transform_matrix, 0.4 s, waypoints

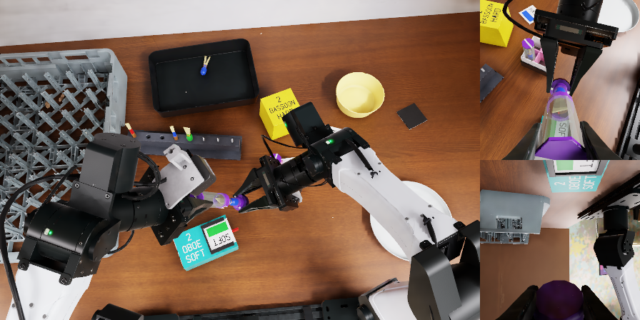R 219 0 181, -23 84 -50, -96 -26 0, 29. L 199 69 294, 25 -67 -70, -88 -46 12, 26. Camera 21 11 915, 36 -2 -93, -8 -100 -1
right matrix: 0.135 -0.965 -0.226 0.219 -0.480 -0.263 0.837 0.000 -0.867 -0.004 -0.499 0.181; gripper: 0.029
left matrix: 0.404 -0.880 0.248 0.199 -0.589 -0.459 -0.666 0.069 0.700 0.123 -0.704 0.294; gripper: 0.026

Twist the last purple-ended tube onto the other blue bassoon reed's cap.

right matrix: 0.135 -0.965 -0.226 0.220 -0.480 -0.263 0.837 0.000 -0.867 -0.004 -0.499 0.180; gripper: 0.000
left matrix: 0.409 -0.877 0.251 0.201 -0.587 -0.463 -0.664 0.063 0.699 0.124 -0.705 0.282; gripper: 0.000
